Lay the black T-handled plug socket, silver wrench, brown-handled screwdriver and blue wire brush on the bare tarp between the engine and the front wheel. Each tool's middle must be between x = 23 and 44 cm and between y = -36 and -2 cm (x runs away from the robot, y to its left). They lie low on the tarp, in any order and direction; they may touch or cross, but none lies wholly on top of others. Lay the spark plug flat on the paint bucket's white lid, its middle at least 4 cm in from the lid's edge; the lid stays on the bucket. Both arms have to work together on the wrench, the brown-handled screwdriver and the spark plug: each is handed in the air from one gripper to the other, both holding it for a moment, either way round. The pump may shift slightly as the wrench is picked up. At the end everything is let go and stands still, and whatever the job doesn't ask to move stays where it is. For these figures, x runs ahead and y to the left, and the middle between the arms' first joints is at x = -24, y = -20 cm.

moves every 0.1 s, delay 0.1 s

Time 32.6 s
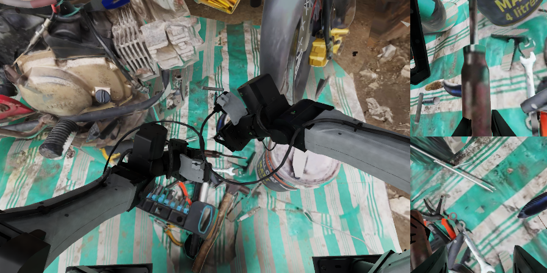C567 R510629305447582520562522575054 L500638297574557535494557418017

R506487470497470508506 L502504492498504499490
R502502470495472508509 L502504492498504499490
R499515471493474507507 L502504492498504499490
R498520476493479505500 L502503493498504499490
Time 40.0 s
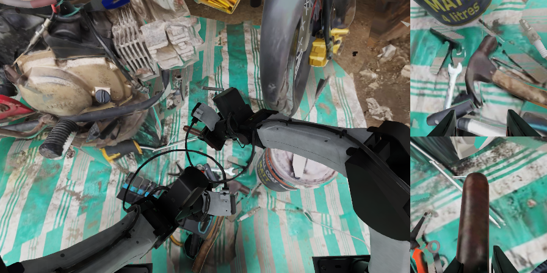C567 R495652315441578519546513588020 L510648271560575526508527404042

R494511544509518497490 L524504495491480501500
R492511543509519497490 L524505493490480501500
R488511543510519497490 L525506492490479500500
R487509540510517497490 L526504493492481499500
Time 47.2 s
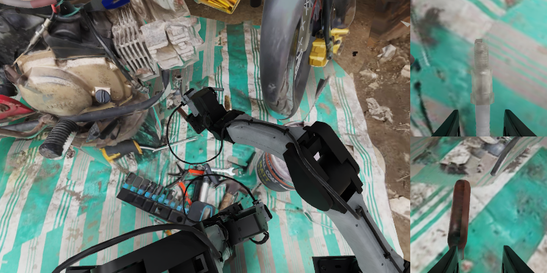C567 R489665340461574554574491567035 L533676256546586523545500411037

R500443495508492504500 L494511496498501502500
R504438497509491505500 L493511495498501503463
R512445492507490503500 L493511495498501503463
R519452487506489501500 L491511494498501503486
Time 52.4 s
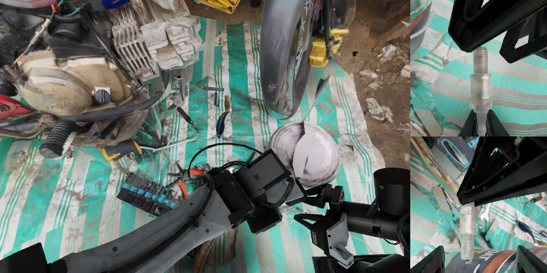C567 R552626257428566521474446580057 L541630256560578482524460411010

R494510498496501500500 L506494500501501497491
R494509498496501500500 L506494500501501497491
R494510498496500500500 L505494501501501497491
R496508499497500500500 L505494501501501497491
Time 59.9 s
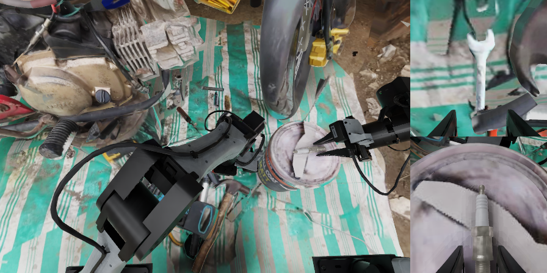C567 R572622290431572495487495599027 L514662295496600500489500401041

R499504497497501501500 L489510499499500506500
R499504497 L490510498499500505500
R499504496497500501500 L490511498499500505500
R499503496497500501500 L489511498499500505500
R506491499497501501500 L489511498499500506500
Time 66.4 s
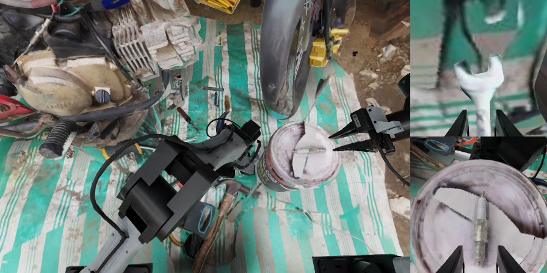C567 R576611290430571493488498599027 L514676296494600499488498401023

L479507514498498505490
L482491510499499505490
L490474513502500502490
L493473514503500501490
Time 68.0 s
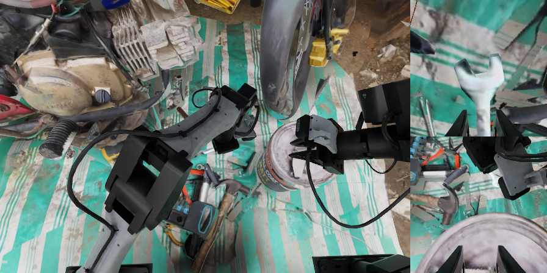C567 R549613286441579519526496597027 L513657310499600498533499406023

R480512505496537494500 L485507505497468504490
R481518506496537493500 L487501508499468503490
R491514509498530495500 L487504506499476503490
R492514510500531496506 L486505504498475503490
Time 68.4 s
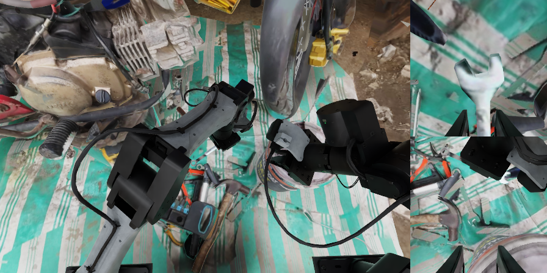C567 R538618284452583529549498587027 L512656312501600498557497418023

R487510510503531497506 L486503505498474503490
R480511508505532498506 L487499508498471503490
R481513509507534499500 L487497510499469503490
R480506514509536502506 L487499510499468502490
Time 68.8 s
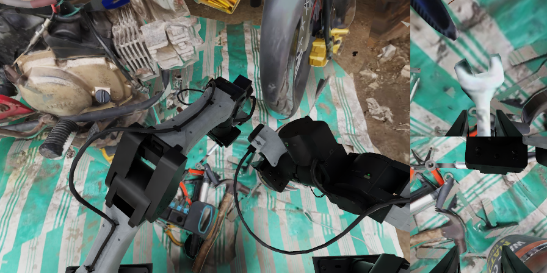C567 R529624284463585537567497574034 L512653314504600498574496433023

R477500516511537504505 L486502508498468503490
R477499517513536505507 L486500508498468503490
R474496519515536507505 L487499510498467502490
R475497519516535508507 L487501508498468502490
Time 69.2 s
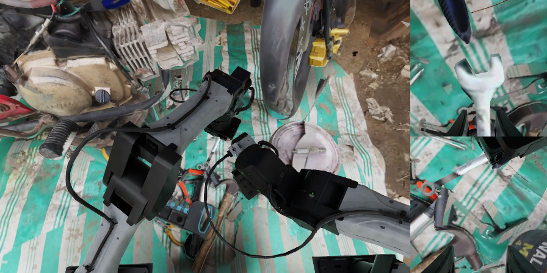C567 R520633283477584549584491554043 L512650318506600500589495456023

R476499517517535509505 L486502507497470503490
R478500515517534508507 L486504504497478504490
R478500514517534508505 L487507503497485504490
R478500513518533508507 L491512499498492504490
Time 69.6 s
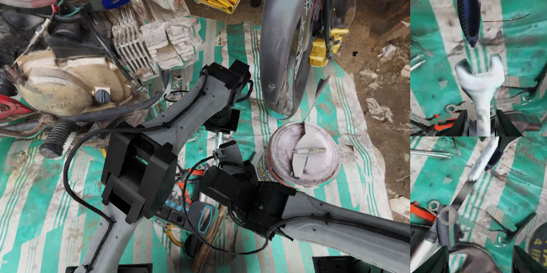C567 R512641284493580560595487529051 L512647320508600502597492477023

R475500513519532510505 L496512498499496504490
R475504518520531511507 L495513497498497504490
R475507523520530512505 L492513498498497504490
R484504533517523512500 L492513498498497505490
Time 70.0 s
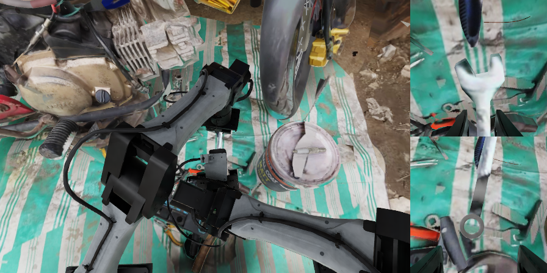C567 R505649286511574566599484501060 L512647320509600502598492480023

R491498537515516512500 L491513498498497505490
R494491536512509510500 L491513498498497505490
R498489536511507507500 L491513498498497505490
R499490532509505504500 L491513498498497505490
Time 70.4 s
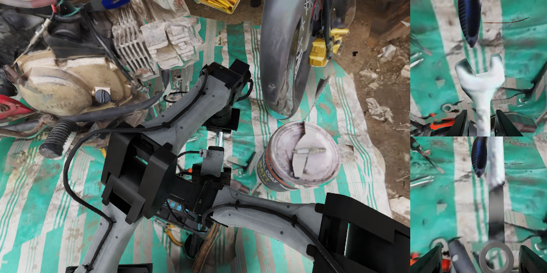C567 R502654293515570570599493487061 L512647320509600502598492480023

R498491526508503502500 L491513498498497505490
R497491523507503502500 L491513498498498505490
R496489520507502502500 L491513498498498505490
R495488517507502502500 L491512498498498505490
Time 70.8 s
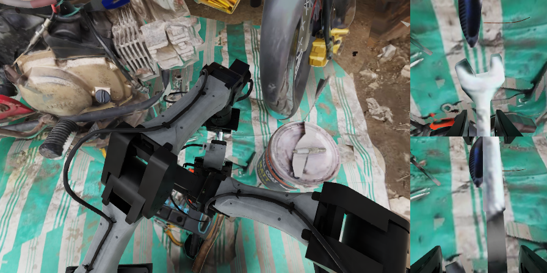C567 R504656298515570570599495484061 L512647320509600502598492481023

R495487515507502501500 L492512498498498505490
R496488511507501500500 L492512498498498505490
R497489508507501500500 L492512498498498505490
R498490505507501499500 L492510499499498504490
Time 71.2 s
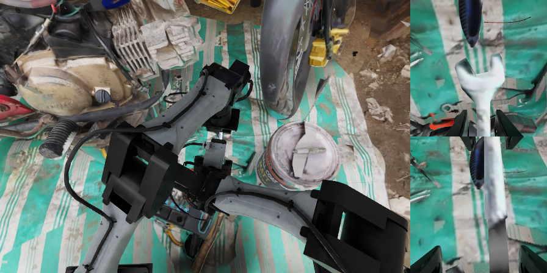C567 R503656299515570570599495484061 L512647320509600502598492481023

R499491503507501498500 L492509499499498504490
R500491505507501498500 L492510498499498504490
R500491506507501498500 L492509499499498504490
R500491505507501498500 L492510498498499504490
R500491505507501498500 L492510497498499505490
R500491505507501498500 L492509498498499505490
R500491505507501498500 L492510498499499505490
R500491505507501498500 L492509499499499504490
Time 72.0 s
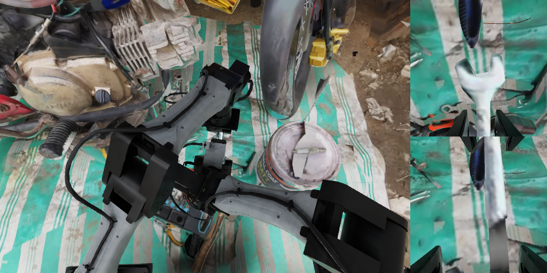C567 R504656299515569571599494484061 L512647320509600502598492482023

R500493505506501499500 L491510497498499504490
R499494504505501500500 L492510497498499504490
R499496503 L491510497498499505490
R499498502 L491510498498499505490
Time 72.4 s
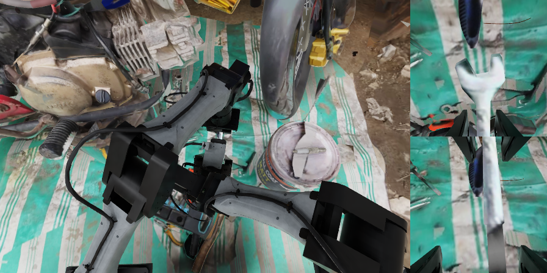C567 R504655300517566574598493484061 L512647320509600502598492482023

R499498502 L491510498498499505490
R499499502 L492509498499499504490
R499499501 L492509499499499504490
L491510497498499505490
L491510497498499505490
L491510498498499505490
L492509498498499504490
L492509498499499504490
L492509498499499504490
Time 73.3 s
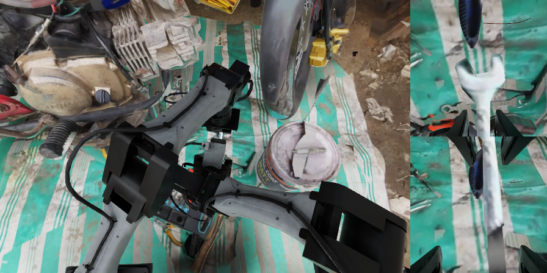C567 R504654300517565574598494483061 L512647320509600502598492482023

L491510497498499505490
L491510497498499505490
L491509498498499505490
L491509498498499504490
L492509499499499504490
R500500500500500500460 L492509498499499504490
R500500501500500500460 L491510498498499505490
R500500500500500500460 L491510497498499505490
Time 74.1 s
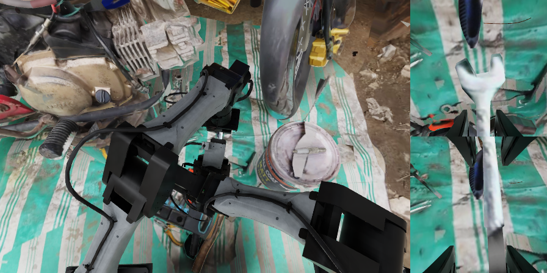C567 R504654300517564575598493483031 L512647320508600502598493481023

R498499500499500501477 L495509496498498503490
R498499500499500501484 L497509496497498502490
R498499500499500501484 L497509496497498502490
R497499500499500501484 L497509496497498502490
R497499500 L497509496497498501490
R497499500 L497509496497498501490
R497499500 L497509496497498502490
R497499500 L497509496497498502490
R497499500 L497509496497498502531
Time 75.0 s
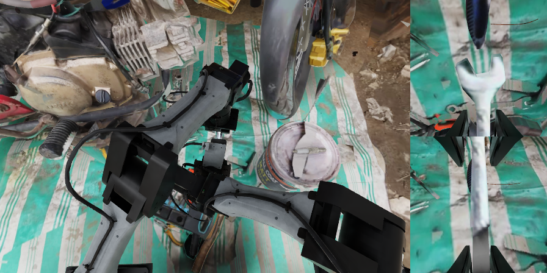C567 R504654300518564575598493483016 L511648321506600503598495481023

R497499500 L497509496498498502531
R497499500 L496509496498499502523
R498497501 L496509497498499502500
R498497501 L495509497498499503500
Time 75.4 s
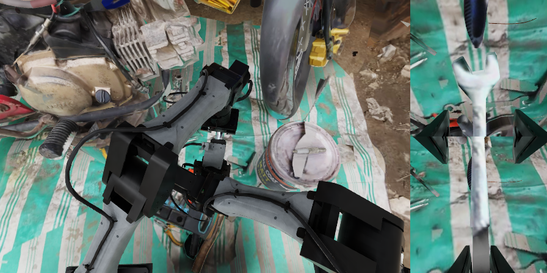C567 R504655300518565574598492483016 L511648320507600502598493482053

R498496501 L495509497498499503500
R498496501 L493494498500499503500
R498496501 L492479499502499503500
R498496501 L492464501505499503500
R498496501 L494462504507499502500
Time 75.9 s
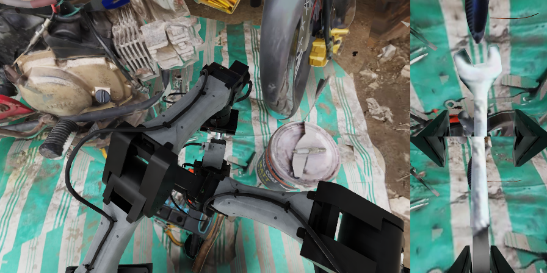C567 R504655300518565574598492483016 L511647319506600500598494483053

R499497501 L497452504514500501500
R499497501 L498445501520501501500
R499497501 L496447497520501503500
R499497501 L493450495521501504500
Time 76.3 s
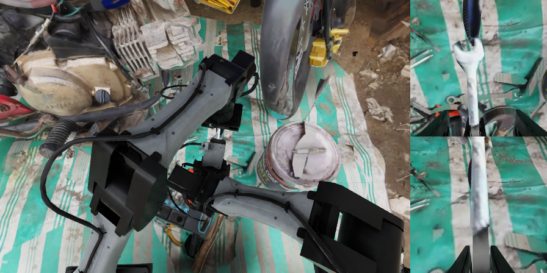C567 R504655300517565574598493483016 L512634319509599512598494480053

R500498501 L490456496522500505500
R500498501 L486471497516499506500
R500498501 L478469497515499507500
R500498501 L471467498515499507500
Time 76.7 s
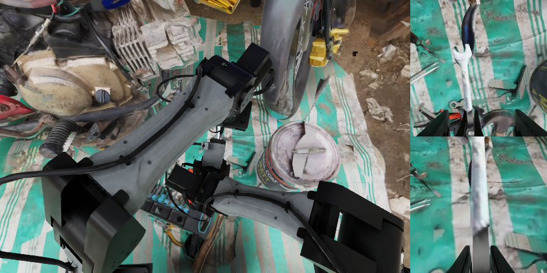C567 R504655300517565574598493483016 L514621318511595530597496476053

L467463497515500507500
R499500515499496502490 L461463498513500506500
R498502529497492502490 L454468499509499507500
R501505538494488500490 L449475499505498508500
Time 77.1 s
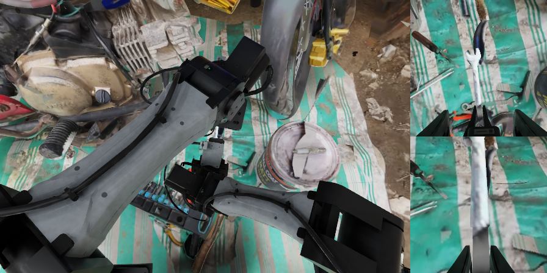C567 R501654302513564575599498485016 L508610316511590542597500476053

R510507533494489496490 L453484501503497508500
R506511531493487494490 L453485498502498506500
R501515529493484494490 L453483494501499505500
R495518532493482495490 L449478492500500504500
